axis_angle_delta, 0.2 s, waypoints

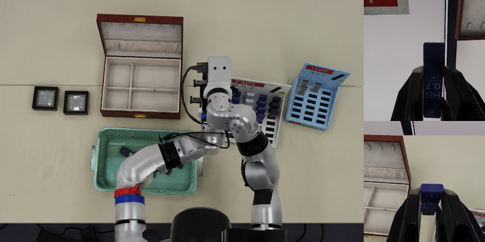R 447 -27 276, 85 9 -52, 8 -100 -4, 19. L 439 -25 232, 97 2 -23, -1 100 4, 19. Camera 1 35 1367, 28 1 -96, 3 -100 0

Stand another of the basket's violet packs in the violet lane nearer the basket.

right position: 0.1 -0.2 0.1; rotation: -0.18 -0.47 -0.87 0.7; gripper: 0.8
left position: -0.1 0.0 0.0; rotation: -0.05 -0.04 -1.00 0.6; gripper: 6.0
